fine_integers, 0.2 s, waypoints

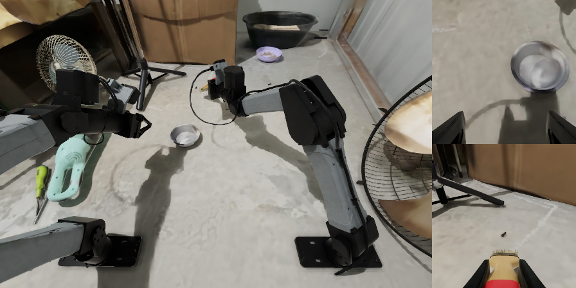R 594 25 146, 87 47 -15, 48 -88 2, 23. L 319 242 174, 69 -28 -66, -38 -93 0, 62. Camera -80 -1 545, 64 1 -77, 1 -100 -1
59407,2473,14613,-21079,-5525,-18139,2258,31864,24242,17425,26825,-5282,12053,6152

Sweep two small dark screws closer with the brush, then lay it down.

59694,2664,15957,-20710,-5001,-18634,0,31926,24251,17312,26854,-5347,12008,6230
